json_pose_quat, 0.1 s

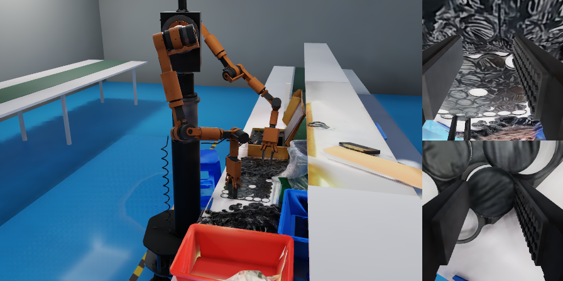R 242 -247 20, -1 0 -100, 50 -87 -1, 33. L 451 40 77, -19 -46 -87, 92 -39 1, 37. Base. Camera 131 -1903 909, 0 94 -34, 100 0 0
{"right": {"position": [0.242, -0.247, 0.020], "rotation": [0.002, -0.966, -0.257, 0.003], "gripper": 0.033}, "left": {"position": [0.451, 0.040, 0.077], "rotation": [0.145, 0.805, 0.534, -0.212], "gripper": 0.037}, "base": [0.000, 0.000, 0.000]}

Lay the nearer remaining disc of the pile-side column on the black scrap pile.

{"right": {"position": [0.241, -0.247, 0.061], "rotation": [0.002, -0.966, -0.257, 0.006], "gripper": 0.031}, "left": {"gripper": 0.038}, "base": [0.000, 0.000, 0.001]}
